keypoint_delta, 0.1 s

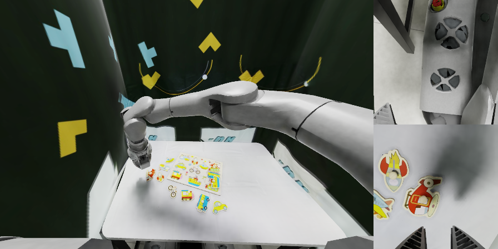R -230 509 431, -16 95 27, -86 0 -51, 29. L -192 749 0, 1 97 24, 99 -4 12, 119. Base. Camera 598, 0 51 86, 100 -1 0

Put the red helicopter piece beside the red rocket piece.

done
